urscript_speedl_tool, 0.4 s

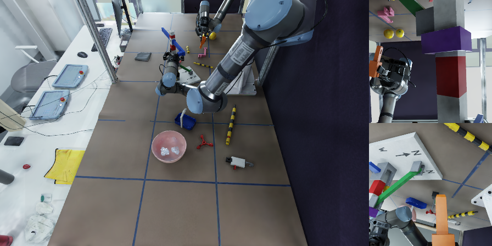R 133 789 1351, -7 43 -90, 97 25 5, 27. L -74 730 1124, 9 0 100, -100 1 9, 57. Camera 1016, -1 82 58, 100 2 0

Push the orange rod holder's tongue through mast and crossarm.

speedl(in_tool([-0.055, -0.091, 0.074, 0.07, -0.30, -0.68]), a=5) # right
rq_move(255) # right
speedl(in_tool([0.000, 0.000, 0.000, 0.00, 0.00, 0.00]), a=5) # left
rq_move(89) # left
